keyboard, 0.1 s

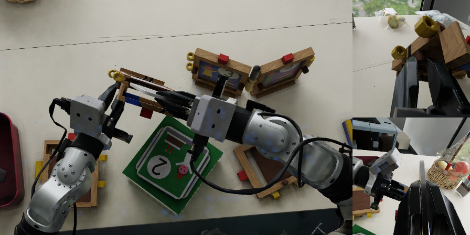R -19 645 217, -91 13 39, 32 -34 88, 4. L -100 768 272, 39 17 90, 92 -10 -38, 11. Camera 946, 0 96 28, 100 0 0

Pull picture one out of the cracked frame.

R> x4 L> x11
